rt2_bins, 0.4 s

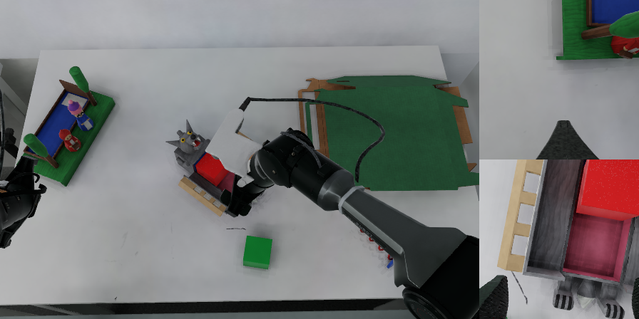R 290 9 113, 16 33 -93, 89 -46 -1, 75. L 253 361 160, 46 10 -88, 85 -33 41, 0. Camera 4 -3 850, 42 1 -91, 0 -100 -1

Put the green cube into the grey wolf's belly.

0 90 106 120 128 127 159 48 128 128 128 128 128 128 255
